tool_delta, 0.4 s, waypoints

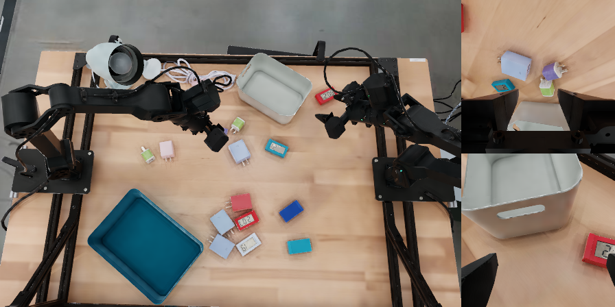R 266 907 399, -59 68 43, 67 12 73, 80. L -48 904 330, 48 88 4, -59 29 75, 54. Camera 999, 0 96 28, 100 1 0

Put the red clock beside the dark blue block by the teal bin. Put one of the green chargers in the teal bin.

R500569546464482521500 L441514570459522477501
